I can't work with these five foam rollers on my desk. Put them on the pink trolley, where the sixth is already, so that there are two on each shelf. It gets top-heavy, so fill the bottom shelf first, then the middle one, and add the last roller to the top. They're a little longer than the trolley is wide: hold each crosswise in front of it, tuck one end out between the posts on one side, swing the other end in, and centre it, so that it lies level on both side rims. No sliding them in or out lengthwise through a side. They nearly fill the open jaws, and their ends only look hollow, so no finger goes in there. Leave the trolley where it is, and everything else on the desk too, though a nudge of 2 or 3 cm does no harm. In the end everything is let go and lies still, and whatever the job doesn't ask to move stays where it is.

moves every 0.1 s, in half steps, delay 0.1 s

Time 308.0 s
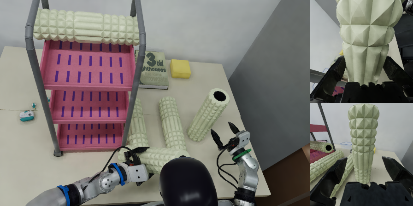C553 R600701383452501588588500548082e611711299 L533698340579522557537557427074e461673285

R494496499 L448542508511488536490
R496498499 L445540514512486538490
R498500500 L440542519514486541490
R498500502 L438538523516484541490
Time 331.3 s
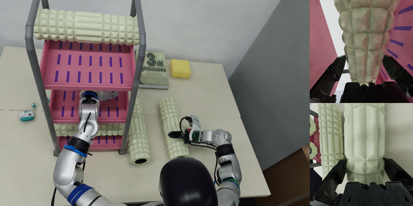C553 R563734384441574534581557516074e602695331 L474667403489505599501600495080e471680313

R447380425522452554490 L532490424499514492500
R447388409523448552490 L554486413498528488500
R450386403525448550490 L570480409498540486500
R457390409525452546490 L578480415498548488500
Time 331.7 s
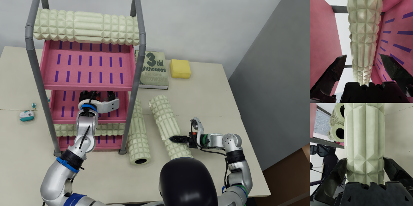C553 R557718371416551520555574540074e610694325 L478667390498506600504600494080e465680303

R464400414522456544490 L583484421497550491500
R476418434519466535490 L575488428501550496500
R483434451516476527490 L571484432504550499500
R491458476510488516490 L562492435508550503500
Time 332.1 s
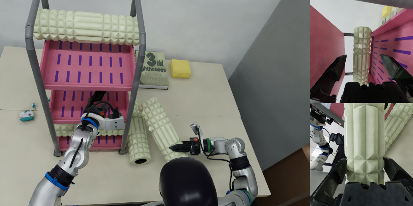C553 R551706357405531502526578557074e613695321 L490665376525508596506599490080e462679291

R497472491506496511490 L562490435513552506500
R500478500503500509490 L558506436517550511500e501532470
R500480500503500509490 L552520437518546513500e503542478
R500480502503500509490 L551546445522542515500
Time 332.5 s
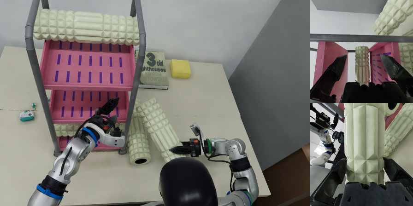C553 R551704354404528499522577560074e614695320 L500665366550505586501600494080e461681285

R502482502503500507490 L552564449524538518500
R500484502503500507490 L564584461525534520500
R500490502 L575602469523530522500
R500494502 L590604481523524522500
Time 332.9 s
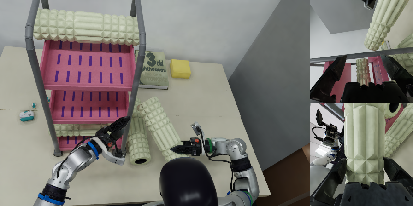C553 R551702355403526500520577561074e614694320 L511676357570497571490599514080e463692283

L601604489519520521500
L602586495517514519500
L600576497513510518500
L581558496510508514500
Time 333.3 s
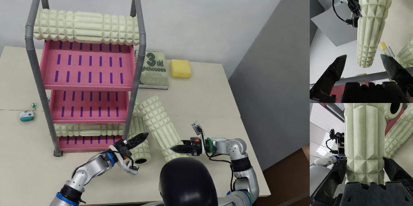C553 R551701355403525499519577561074e614694320 L527690356577496563481594529080e469703287

L565546496506506511500
L537528493501504506500
L519518493
L509510491
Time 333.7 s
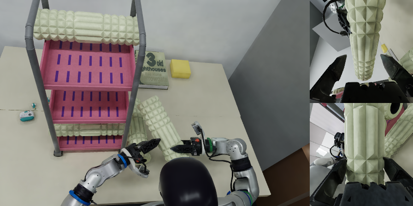C553 R551701355403524499519577561074e614694320 L536696357579497562476590535080e474709291

L509508491
L509508491
L509506491
L507506493
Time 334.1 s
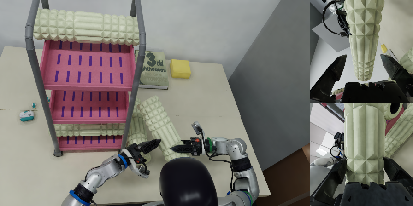C553 R551701355403525500519577561074e614694320 L536696357579498561475590535080e474709291

L503504494
hold
hold
hold
